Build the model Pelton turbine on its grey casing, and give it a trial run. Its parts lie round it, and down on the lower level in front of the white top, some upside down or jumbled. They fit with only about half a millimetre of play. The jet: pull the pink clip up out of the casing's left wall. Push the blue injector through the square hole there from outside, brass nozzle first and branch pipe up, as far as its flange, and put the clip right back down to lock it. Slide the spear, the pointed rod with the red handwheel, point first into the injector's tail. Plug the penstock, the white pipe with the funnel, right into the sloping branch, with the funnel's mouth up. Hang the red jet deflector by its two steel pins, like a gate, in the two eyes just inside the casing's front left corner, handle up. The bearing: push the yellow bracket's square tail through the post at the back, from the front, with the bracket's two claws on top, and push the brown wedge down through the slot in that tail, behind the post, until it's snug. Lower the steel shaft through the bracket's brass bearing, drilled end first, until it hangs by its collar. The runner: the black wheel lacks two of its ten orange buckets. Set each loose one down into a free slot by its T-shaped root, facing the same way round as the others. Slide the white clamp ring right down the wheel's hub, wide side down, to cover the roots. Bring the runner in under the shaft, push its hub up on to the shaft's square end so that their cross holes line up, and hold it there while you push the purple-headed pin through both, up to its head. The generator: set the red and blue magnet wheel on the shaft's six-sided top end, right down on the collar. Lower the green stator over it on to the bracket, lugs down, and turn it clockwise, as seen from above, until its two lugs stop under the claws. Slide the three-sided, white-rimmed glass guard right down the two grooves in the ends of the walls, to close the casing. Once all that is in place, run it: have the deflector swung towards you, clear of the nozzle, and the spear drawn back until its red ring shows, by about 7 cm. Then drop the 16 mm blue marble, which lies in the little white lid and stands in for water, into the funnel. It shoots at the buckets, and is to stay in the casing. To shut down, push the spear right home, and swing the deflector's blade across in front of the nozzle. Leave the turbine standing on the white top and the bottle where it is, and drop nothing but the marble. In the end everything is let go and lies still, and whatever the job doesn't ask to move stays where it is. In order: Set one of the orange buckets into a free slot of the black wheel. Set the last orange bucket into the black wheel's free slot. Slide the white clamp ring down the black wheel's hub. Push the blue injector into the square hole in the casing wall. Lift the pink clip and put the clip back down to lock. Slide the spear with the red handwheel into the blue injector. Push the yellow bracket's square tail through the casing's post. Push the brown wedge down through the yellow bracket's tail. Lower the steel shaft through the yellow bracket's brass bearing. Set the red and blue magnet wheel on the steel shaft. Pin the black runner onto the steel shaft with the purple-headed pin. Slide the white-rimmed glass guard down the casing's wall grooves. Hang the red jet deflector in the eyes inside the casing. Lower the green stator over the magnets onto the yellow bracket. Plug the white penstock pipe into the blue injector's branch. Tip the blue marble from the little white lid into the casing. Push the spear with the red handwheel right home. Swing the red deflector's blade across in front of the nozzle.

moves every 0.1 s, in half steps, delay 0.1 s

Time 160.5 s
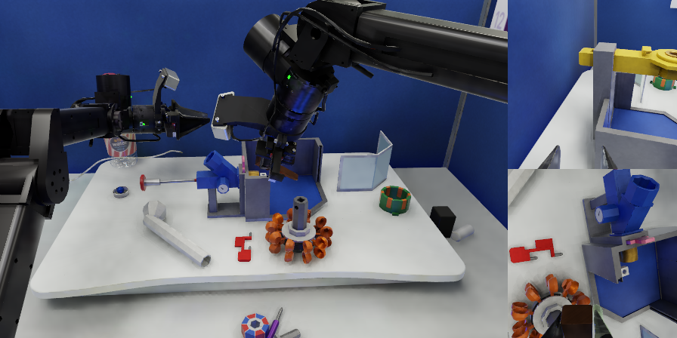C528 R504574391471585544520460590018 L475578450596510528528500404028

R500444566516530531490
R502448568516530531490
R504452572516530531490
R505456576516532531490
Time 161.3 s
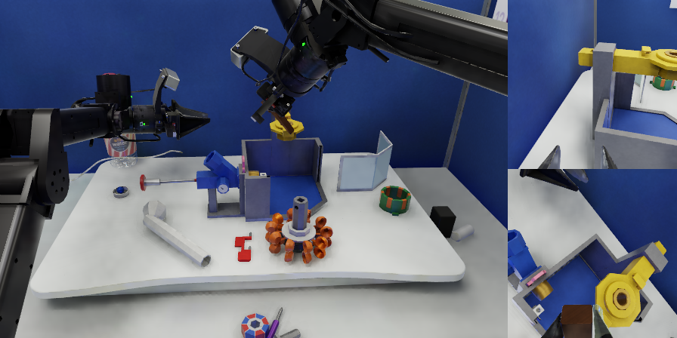C528 R507558415466564569564463567018 L475578450596510528528500404028

R511472583514534531490
R511476585514534529490
R513478585514536529490
R515484585514536529490
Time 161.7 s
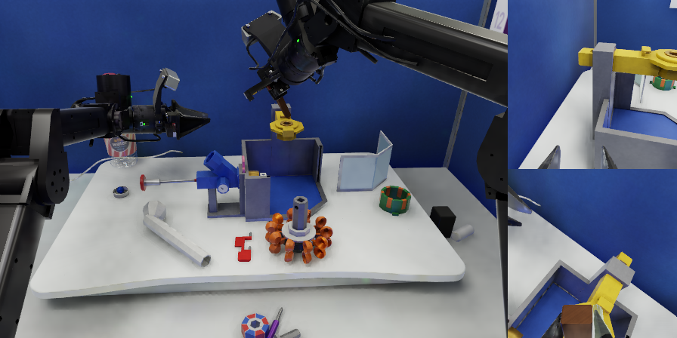C528 R509555429471554579582471549018 L475578450596510528528500404028

R515488585514536529490
R517490587514536529490
R517490587514536531490
R517490583514532529490
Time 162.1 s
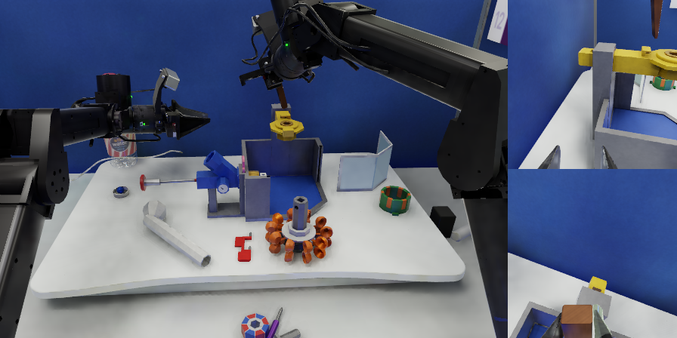C528 R511554444482545587594483528018 L475578450596510528528500404028

R516490571514528527490
R513490555511522521490
R511494545511518517490
R512502537509516515490
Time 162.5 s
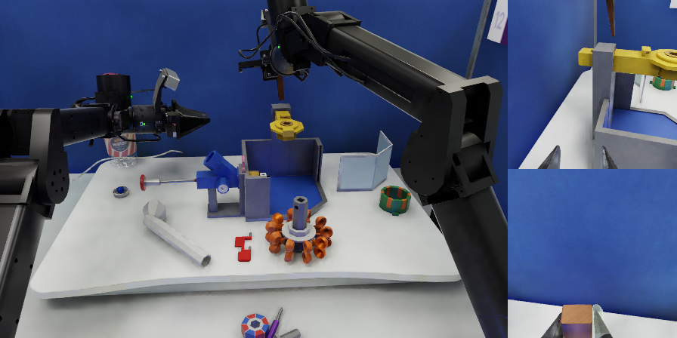C528 R513554455490538592599496513018 L475578450596510528528500404028

R510504535509516513490
R508500531509512511490
R507500520508508506490
R505504514506506504490
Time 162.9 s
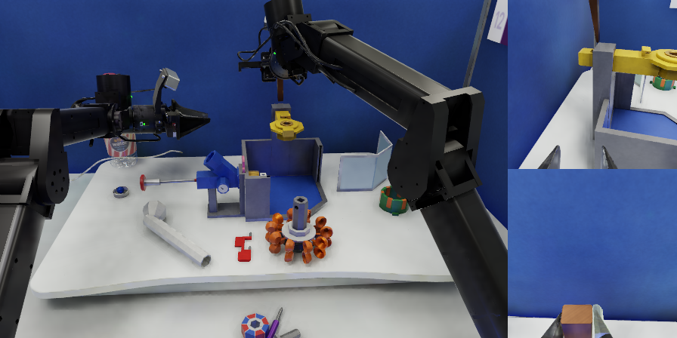C528 R514556460494536593600501506018 L475578450596510528528500404028

R503506510506504504490
R504508508506504504490
R504506504
R504500504
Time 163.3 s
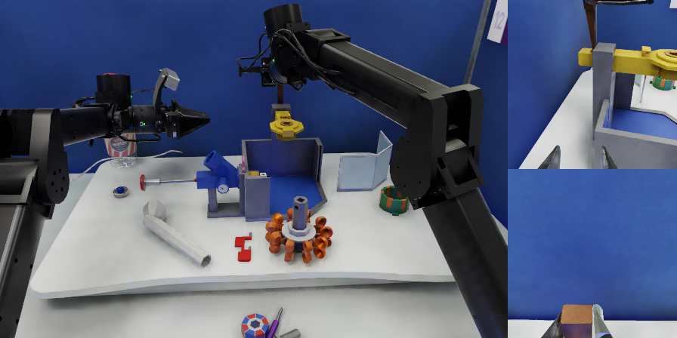C528 R515560461495536593600502504018 L475578450596510528528500404028

R504486504506502502490
R504482504506502502490
R504482504506502502490
R504486504506502502490
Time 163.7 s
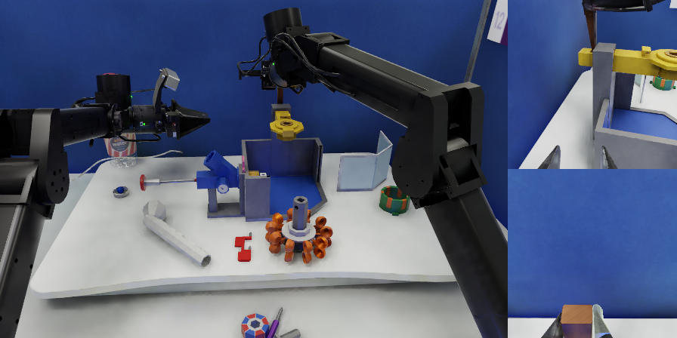C528 R515561461495536593600502504018 L475578450596510528528500404028

R504488504506502502490
R504488504
R504490502
R504494502
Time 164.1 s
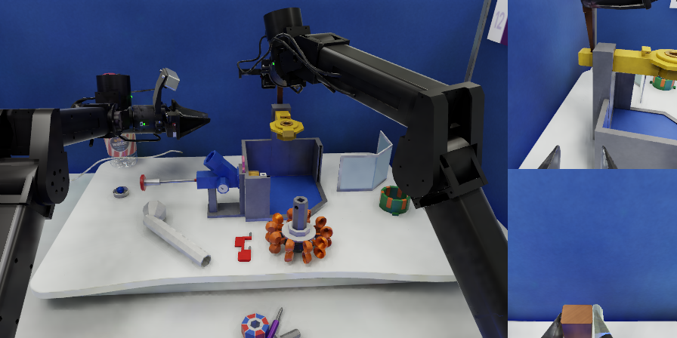C528 R515560461496535594600503504018 L475578450596510528528500404028

R502496502
hold
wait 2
R500504500
R500506498500502500490
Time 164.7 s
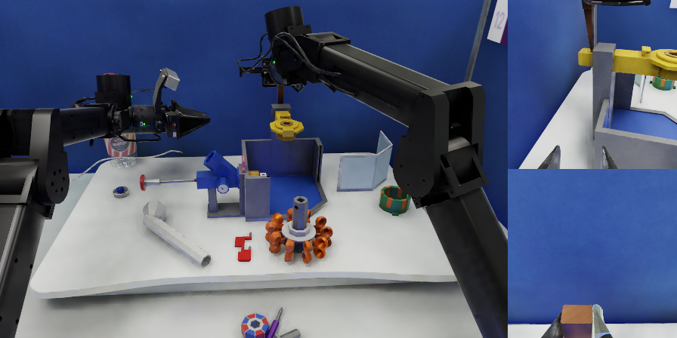C528 R515559461496534594600503503018 L475578450596510528528500404028

R500506498
R500504498
R500504500
R498506500
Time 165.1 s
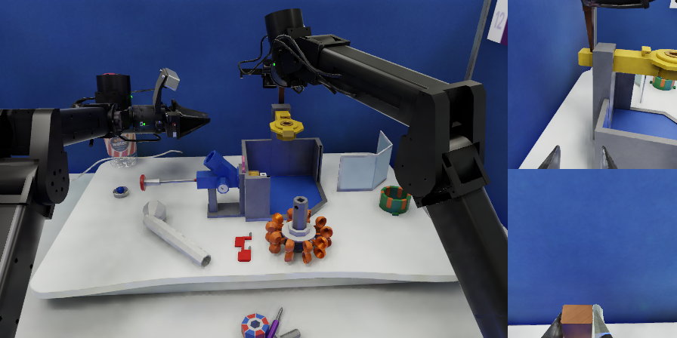C528 R515560461497533594600503502018 L475578450596510528528500404028

R498508498
R498508498
R498510498
R498510498
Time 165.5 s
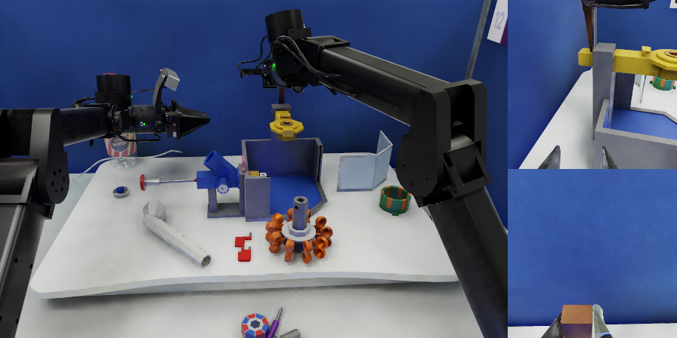C528 R516560461497533594600503502018 L475578450596510528528500404028

R498512498
R498516498
R498518498
R498522498
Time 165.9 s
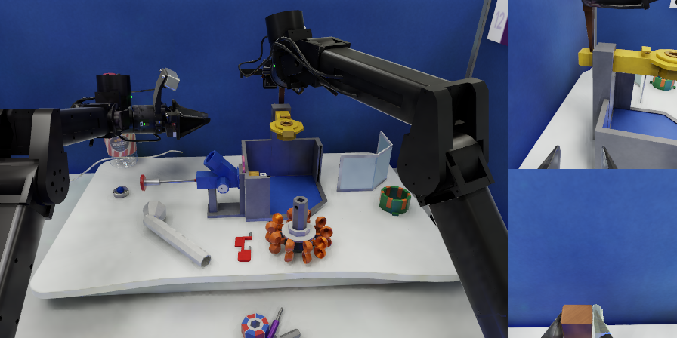C528 R516560461497532595600504502018 L475578450596510528528500404028

R498526498
R498532498
R496538498494500498490
R496542498494500496490
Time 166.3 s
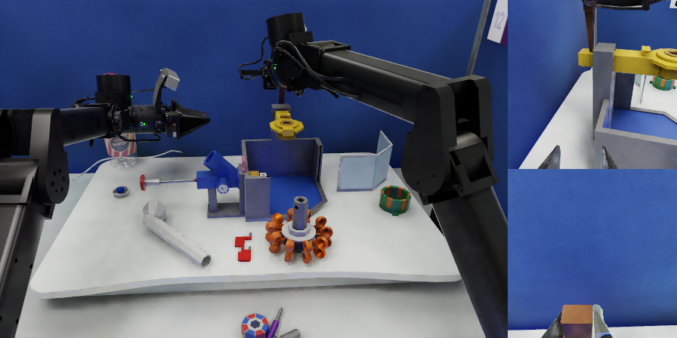C528 R516560461497530595600505502018 L475578450596510528528500404028

R496548498492498496490
R496548498490498495490
R494552496488496495490
R492558496486496493490
